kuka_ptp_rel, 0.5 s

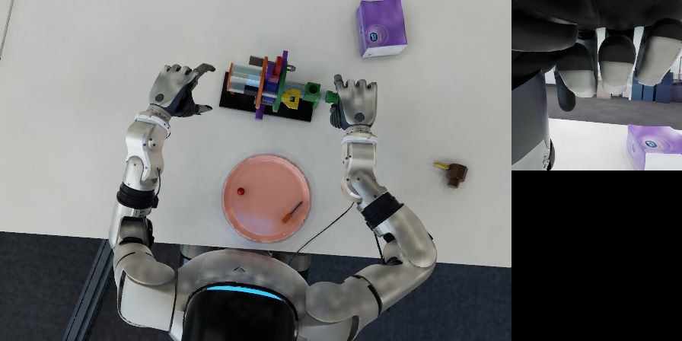R joints -41 -56 57 -8 -21 41 -2, 395 -137 137, 38 16 -91, -92 -8 -39, 35, tips -14 -73 126, -14 -121 125, -1 -82 78, 13 -84 74, 29 -88 66. L joints -17 29 -3 -10 39 13 -34, 367 115 155, 26 -74 -62, 93 2 36, 61, tips 15 51 136, 14 128 135, 20 80 83, 32 82 74, 44 86 63. Camera 132 -11 899, 12 2 -99, 13 -99 0

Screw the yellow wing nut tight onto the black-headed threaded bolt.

R: PTP_REL {A1 -9.05, A2 5.81, A3 4.68, A4 10.02, A5 1.10, A6 2.13, A7 14.24}
R: GRIP(33.9)
L: PTP_REL {A1 -14.07, A2 -1.32, A3 -3.70, A4 25.50, A5 -5.02, A6 -6.29, A7 -3.63}
L: GRIP(69.7)
L: SET_thumb({thumb_x -1.2, thumb_y -3.5, thumb_z -0.2})
L: SET_index({index_x -1.2, index_y 3.4, index_z -0.2})
